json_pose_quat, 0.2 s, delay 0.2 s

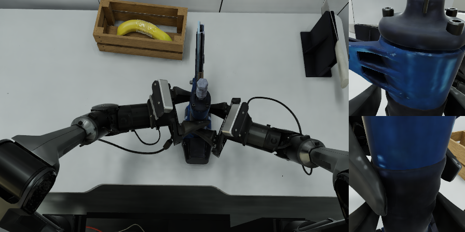R 272 -45 158, 35 90 -27, 93 -37 -3, 53. L 281 -47 196, 20 -96 -22, -97 -23 12, 63. Camera 35 17 920, 30 0 -95, 2 -100 1
{"right": {"position": [0.272, -0.045, 0.158], "rotation": [0.350, -0.663, -0.440, -0.495], "gripper": 0.053}, "left": {"position": [0.281, -0.047, 0.196], "rotation": [0.424, 0.633, -0.455, 0.461], "gripper": 0.063}}

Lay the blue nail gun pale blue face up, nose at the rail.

{"right": {"position": [0.275, -0.045, 0.161], "rotation": [0.345, -0.659, -0.440, -0.503], "gripper": 0.013}, "left": {"position": [0.277, -0.049, 0.194], "rotation": [0.421, 0.638, -0.453, 0.459], "gripper": 0.012}}
